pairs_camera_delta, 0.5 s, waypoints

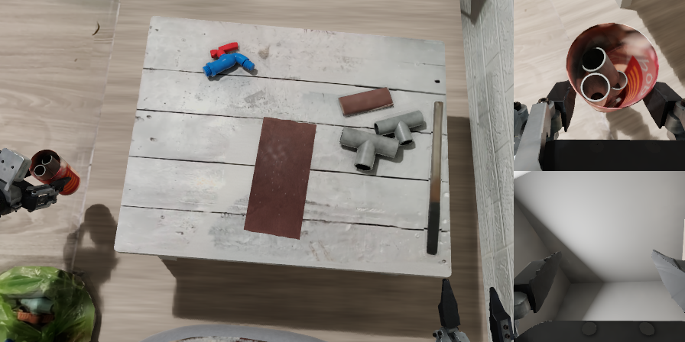R 253 139 709, -17 -99 1, -30 7 95, 85. L -373 2 1090, 35 -29 89, 87 46 -19, 57. Camera 1239, 0 -30 -95

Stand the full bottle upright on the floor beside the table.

R: position x=+0 y=+0 z=+0 grip=+1 | L: position x=+6 y=+21 z=+67 rotation rx=-0.3 ry=-3.5 rz=-3.5 grip=-40
